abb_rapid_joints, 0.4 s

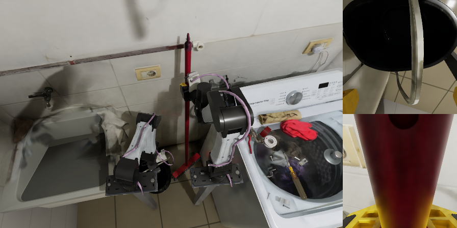R joints 5 100 27 59 -13 -2, 415 -96 105, 91 32 -24, 33 -94 -3, 22. L joints -17 196 71 41 -5 51, 203 130 -420, 12 6 -99, -91 -38 -13, 94. Camera -181 6 864, 50 -2 -87, -9 -100 -2
T_ROB_R: MoveAbsJ [5.4,100.2,26.5,59.1,-13.4,-2.0], vmax, fine, tool0;
T_ROB_R: g_MoveTo 22.4;
T_ROB_L: MoveAbsJ [-16.8,195.6,70.7,40.7,-5.0,50.8], vmax, fine, tool0;
T_ROB_L: g_MoveTo 94.3;

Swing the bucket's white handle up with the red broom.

T_ROB_R: MoveAbsJ [5.0,101.5,26.0,56.1,-15.5,-1.3], vmax, fine, tool0;
T_ROB_R: g_MoveTo 0.0;
T_ROB_L: g_MoveTo 94.4;
